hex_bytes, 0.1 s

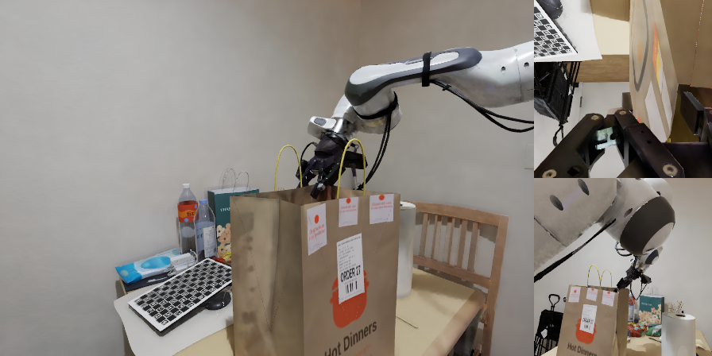R 99 141 653, -52 76 -40, 61 -1 -80, 50. Camera 499, 0 15 99, 100 2 0

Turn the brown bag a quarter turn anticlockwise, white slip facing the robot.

7FD7FF6F17FA7FD8046EB
